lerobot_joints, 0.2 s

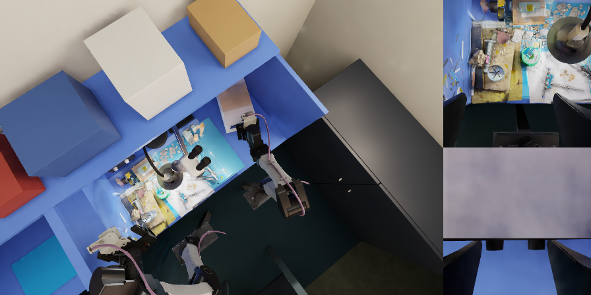R joints -15 73 29 9 5 2, 322 -331 80, 75 -30 -58, -35 -94 3, 66. L joints 28 68 111 -87 21 18, 206 282 399, 77 -1 -64, 0 -100 1, 87. Camera 167 -63 1139, 13 -10 -99, -59 -81 0
{"right_j1.pos": -14.8, "right_j2.pos": 73.4, "right_j3.pos": 28.5, "right_j4.pos": 9.0, "right_j5.pos": 5.5, "right_j6.pos": 2.1, "right_grip.pos": 76, "left_j1.pos": 28.1, "left_j2.pos": 67.9, "left_j3.pos": 111.3, "left_j4.pos": -86.7, "left_j5.pos": 21.4, "left_j6.pos": 18.4, "left_grip.pos": 100}

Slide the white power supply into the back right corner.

{"right_j1.pos": -15.6, "right_j2.pos": 73.7, "right_j3.pos": 30.0, "right_j4.pos": 10.9, "right_j5.pos": 1.3, "right_j6.pos": 0.5, "right_grip.pos": 76, "left_j1.pos": 28.1, "left_j2.pos": 67.9, "left_j3.pos": 111.3, "left_j4.pos": -86.7, "left_j5.pos": 21.4, "left_j6.pos": 18.4, "left_grip.pos": 100}
